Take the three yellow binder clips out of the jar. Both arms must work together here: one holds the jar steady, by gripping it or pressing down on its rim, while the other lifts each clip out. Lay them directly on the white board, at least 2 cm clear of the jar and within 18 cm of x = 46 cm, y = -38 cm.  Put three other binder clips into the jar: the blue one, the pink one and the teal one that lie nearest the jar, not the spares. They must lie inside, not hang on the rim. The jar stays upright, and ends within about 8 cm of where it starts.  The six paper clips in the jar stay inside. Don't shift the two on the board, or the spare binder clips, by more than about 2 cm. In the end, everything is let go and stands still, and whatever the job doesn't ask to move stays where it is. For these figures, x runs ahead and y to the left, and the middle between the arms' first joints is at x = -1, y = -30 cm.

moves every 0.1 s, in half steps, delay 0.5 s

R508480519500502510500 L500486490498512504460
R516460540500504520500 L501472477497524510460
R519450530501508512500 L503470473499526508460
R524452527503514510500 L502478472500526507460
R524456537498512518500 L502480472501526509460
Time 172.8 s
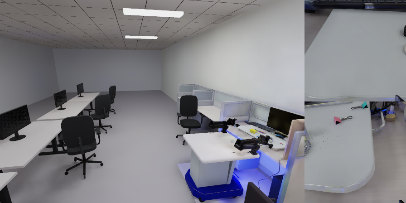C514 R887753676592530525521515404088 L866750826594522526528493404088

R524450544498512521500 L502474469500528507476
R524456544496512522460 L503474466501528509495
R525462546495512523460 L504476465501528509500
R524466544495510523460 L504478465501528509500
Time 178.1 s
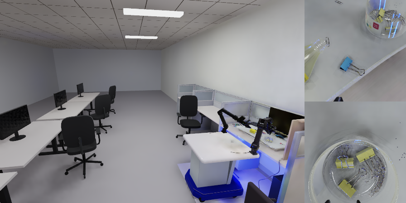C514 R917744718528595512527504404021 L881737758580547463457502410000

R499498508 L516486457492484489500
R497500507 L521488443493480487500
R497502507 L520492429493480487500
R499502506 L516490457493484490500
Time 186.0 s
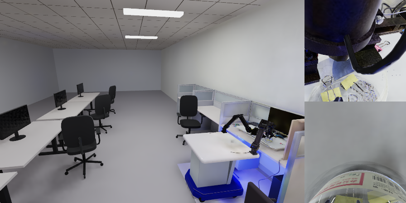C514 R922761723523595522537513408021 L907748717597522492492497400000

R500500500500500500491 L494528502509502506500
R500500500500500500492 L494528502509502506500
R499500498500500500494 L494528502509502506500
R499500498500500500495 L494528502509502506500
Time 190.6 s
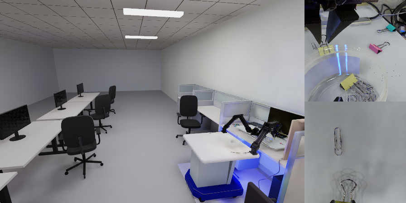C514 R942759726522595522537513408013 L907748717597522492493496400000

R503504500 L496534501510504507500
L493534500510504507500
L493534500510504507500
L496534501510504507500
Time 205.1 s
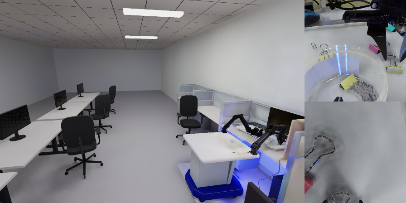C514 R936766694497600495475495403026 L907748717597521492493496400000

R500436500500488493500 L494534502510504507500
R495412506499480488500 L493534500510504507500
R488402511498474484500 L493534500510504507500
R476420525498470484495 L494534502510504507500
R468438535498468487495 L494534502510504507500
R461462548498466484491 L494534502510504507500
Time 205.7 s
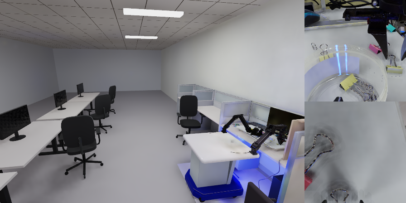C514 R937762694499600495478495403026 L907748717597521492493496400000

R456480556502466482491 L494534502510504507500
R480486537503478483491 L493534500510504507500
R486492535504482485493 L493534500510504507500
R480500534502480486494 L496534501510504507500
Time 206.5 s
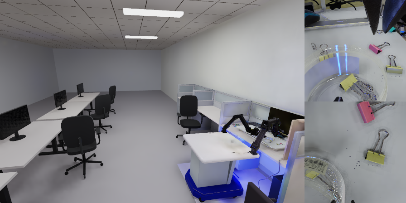C514 R926745706517598497511495401009 L907748717597521492493496400000

R491494519503490490500 L494534502510504507500
R492494520504492492500 L496534501510504507500
R494496516503494493506 L496534501510504507500
R495496513503494493500 L493534500510504507500
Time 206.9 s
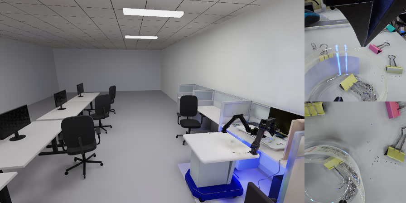C514 R921746712522597500522495403000 L907748717597521492493496400000

R493494515503492493500 L493534500510504507500
R496494515503492493500 L494534502510504507500
R497494512503494493500 L494534502510504507500
R500494507504498495500 L496534501510504507500
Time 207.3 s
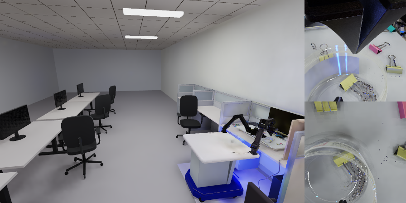C514 R919746714525597502526495404000 L907748717597521492493496400000

R502494503 L494534502510504507500
R504494502 L493534500510504507500
R504494502 L493534500510504507500
R504494502 L494534502511504509500
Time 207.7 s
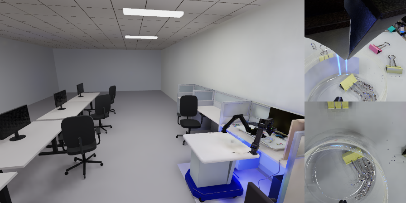C514 R917746717527596504531495405000 L907748717597521492493496400000

R504494502 L496534501511504509500
R504494502 L493534500510504507500
R504494502 L493534500510504507500
R504496502 L494534502510504507500
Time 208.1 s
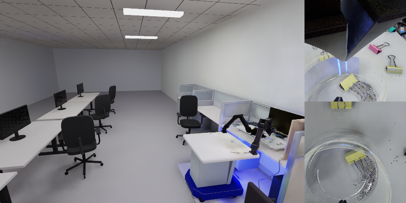C514 R917746717528596504531495405000 L907748717597521492493496400000

R502496503 L494534502510504507500
R501496502 L494534502510504507500
R503496500 L494534502510504507500
R503496500 L493534500510504507500
R501496502 L493534500510504507500
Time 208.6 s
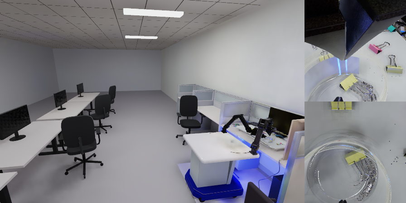C514 R917746717528596504531495405000 L907748717597521492493496400000

R502496503 L494534502510504507500
R503496500 L494534502510504507500
R503496500 L494534502510504507500
R502496503 L494534502510504507500
R507526500494500509500 L494534502510504507500
R511554495488502521500 L493534500510504507500
R507576490485502530500 L493534500510504507500
R505578489485502533500 L494534502510504507500
R501544494492500520500 L496534501510504507500
R496528498495498511500 L496534501510504507500
R498522501499498506500 L493534500510504507500
R498532501 L493534500510504507500
R497534502 L494534502510504507500
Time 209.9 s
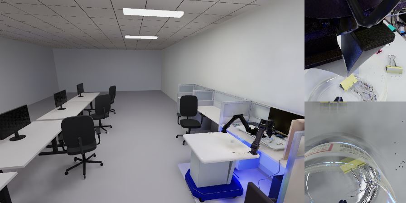C514 R920758716513599495530492405000 L907748717597521492493496400000

R500520503 L494534502510504507500
R501508504 L494534502510504507500
R507504510509510496500 L494534502510504507500
R512504516517520490500 L494534502510504507500
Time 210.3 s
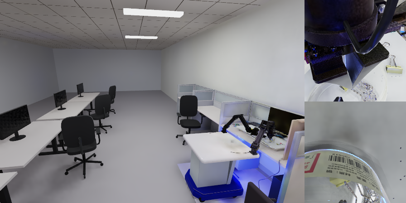C514 R919763715508599493531491405000 L907748717597521492493496400000

R515500521524524485500 L493534500510504507500
R518498524526526484500 L493534500510504507500
R519498526524526482500 L494534502510504507500
R519498526523526481500 L494534502511502509500
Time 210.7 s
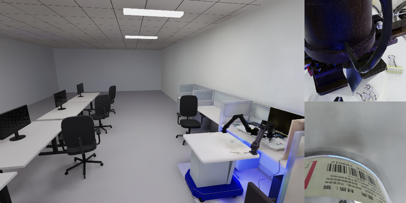C514 R919766715508599494530491405000 L907748717597521492493496400000

R516498518516518488500 L494534502511502509500
R513498511510508493500 L494534502510504507500
R505482504 L494534502510504507500
R501466502 L494534502510504507500
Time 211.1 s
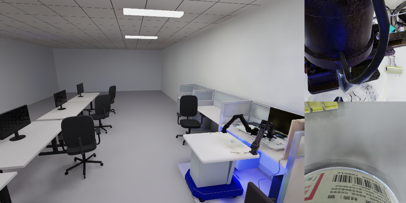C514 R922766718518598504515501401000 L907748717597521492493496400000

R482454496499502498500 L494534502510504507500
R461454491 L494534502510504507500
R451450486493504500520 L494534502510504507500
R450446485490504500520 L494534502510504507500
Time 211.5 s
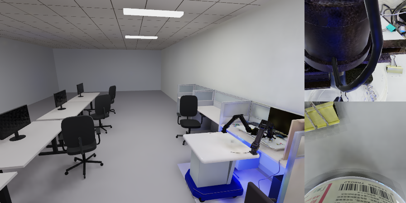C514 R923766720523597508508507401000 L907748717597522492493496400000

R469438488490504500512 L493534500510504507500
R491428494492504499500 L493534500510504507500
R498456494493504500500 L494534502510504507500
R494492495494502502500 L494534502510504507500
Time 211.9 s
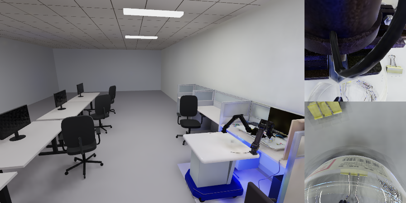C514 R918757719524597507507505400007 L907748717597522492493496400000

R495508496 L494534502510504507500
L494534502510504507500
L494534502510504507500
L494534502510504507500
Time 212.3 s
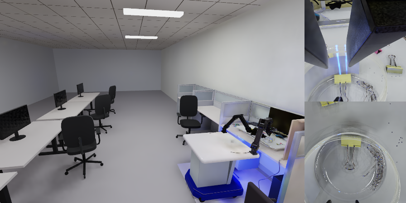C514 R915744718526597502505501400019 L907748717597522492493496400000

L493534500510504507500
L493534500510504507500
L494534502510504507500
L494534502510502507500
L494534502510504507500
L494534502510504507500
L494534502510504507500
R508524501500502507500 L494534502510504507500
R517550503501504514500 L494534502510504507500
R521564505501506519500 L493534500510504507500
R522554504503506515500 L493534500510504507500
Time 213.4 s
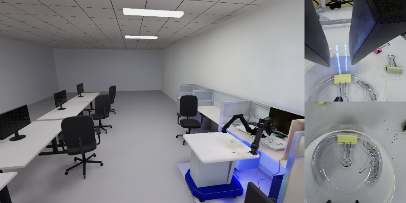C514 R914745718524597500505499400019 L907748717597522492493496400000

R516536506504504512500 L494534502510504507500
R512530506503502508500 L494534502510502507500
R506526505505502506500 L494534502510504507500
R504518505 L494534502510502507500
R502516503 L494534502510504507500
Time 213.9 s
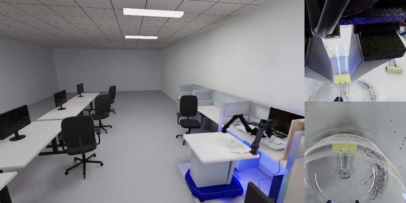C514 R917756717514599498502497400019 L907748717597521492493496400000

R502516503 L494534502510502507500
R502516503 L494534502510504507500
R501514504 L494534502510504507500
R500514503 L494534502510504507500
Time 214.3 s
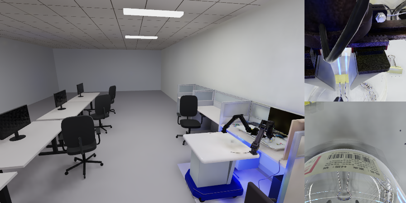C514 R919762718510599498501498400019 L907748717597521492493496400000

R501514502 L494534502510504507500
R502512503 L494534502510504507500
R503510508 L494534502510504507500
R503510508 L494534502510504507500
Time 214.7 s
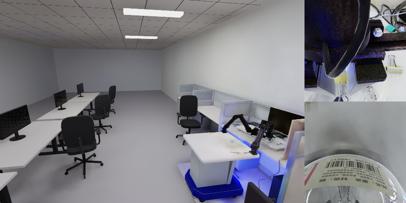C514 R919765718510599499501499400019 L907748717597521492493496400000

R502510506503498500495 L493534500510504507500
R502510506503498500495 L493534500510504507500
R502508506501498502492 L494534502510502507500
R501508504501500502493 L494534502510502507500
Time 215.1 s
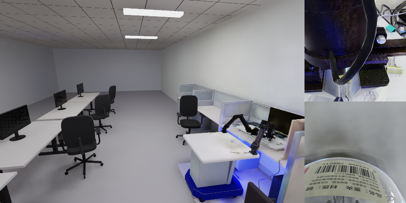C514 R919766717510600499500499400019 L907748717597521492493496400000

R501508502501500502494 L494534502510504507500
R501508502501500502495 L494534502510504507500
R501508502500500500495 L494534502510502507500
R501508502501500502506 L494534502510504507500
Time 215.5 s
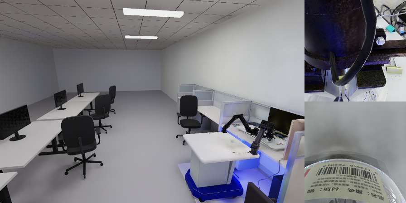C514 R919766718510599499500499400013 L907748717597521492493496400000

R501508502 L494534502510502507500
R501508502 L494534502510504507500
R501508502 L494534502510504507500
R501508502 L494534502510504507500
